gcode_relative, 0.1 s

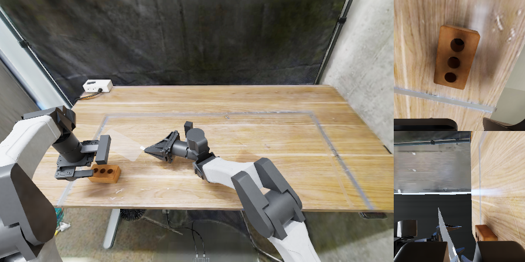R 460 214 105, 33 94 -4, -1 -3 -100, 4. L 396 457 93, 10 10 -99, -98 -14 -12, 74. Camera 64 27 627, 69 2 -73, 1 -100 -2

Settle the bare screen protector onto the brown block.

T1 G91 G1 X-2.3 Y11.3 Z-2.2 A0.0 B0.1 C1.1 S0.0
T2 G91 G1 X-3.6 Y9.6 Z5.0 A0.5 B-0.6 C1.7 S74.0
